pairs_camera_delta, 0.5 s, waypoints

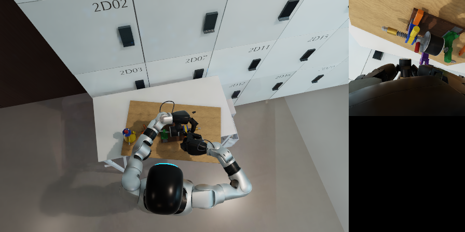R 77 101 1034, -13 -44 89, -92 40 6, 33, tips -27 65 136, -28 105 128, -55 42 57. L 75 85 1051, 41 89 19, 91 -40 -8, 21, tips 25 67 128, 30 97 126, 56 43 50. Camera 1181, 1 -36 -93

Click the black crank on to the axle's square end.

R: position x=+1 y=-1 z=-2 rotation rx=-0.2 ry=-0.1 rz=+0.0 grip=-3 thumb thumb_x=+0 thumb_y=+0 thumb_z=+0 index index_x=+0 index_y=+0 index_z=+0 | L: position x=+0 y=+0 z=+0 rotation rx=+0.1 ry=+0.1 rz=+0.0 grip=-21 index index_x=+0 index_y=+0 index_z=+0
